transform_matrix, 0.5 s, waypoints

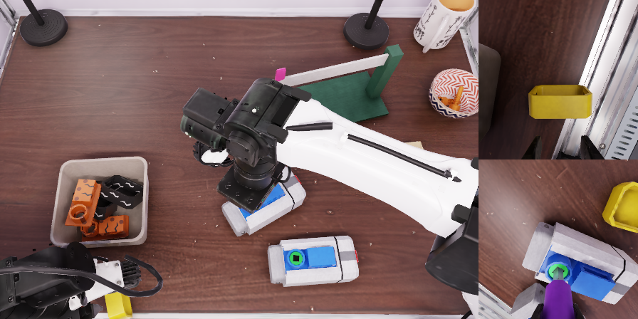R 222 -21 125, 0 1 -100, 83 -56 0, 22. L 60 224 98, 8 -25 -97, -95 -31 0, 32. Camera 3 0 723, 43 0 -90, 0 -100 0
right matrix: 0.563 0.826 0.001 0.222 0.826 -0.563 0.007 -0.021 0.007 -0.003 -1.000 0.125; gripper: 0.022
left matrix: 0.304 -0.949 0.080 0.060 -0.916 -0.315 -0.250 0.224 0.262 0.003 -0.965 0.098; gripper: 0.032

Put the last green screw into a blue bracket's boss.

right matrix: 0.404 0.915 0.012 0.220 0.915 -0.404 0.024 -0.025 0.027 0.001 -1.000 0.141; gripper: 0.000
left matrix: 0.304 -0.949 0.079 0.059 -0.916 -0.314 -0.249 0.224 0.261 0.003 -0.965 0.098
